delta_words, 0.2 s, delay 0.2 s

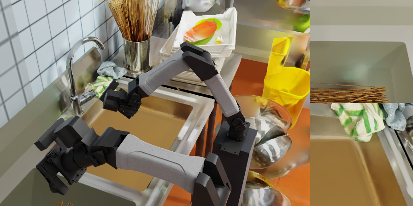R -95 968 1199, -22 51 83, 60 -60 53, 28. L -246 789 670, -70 65 31, 40 0 92, 72. Camera 1287, 0 62 79, 100 0 0

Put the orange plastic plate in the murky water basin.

R right 81 up 110 away 33 tipnear 5 cw 18 tipleft 19 close 1 L right 0 tipaway 0 open 1
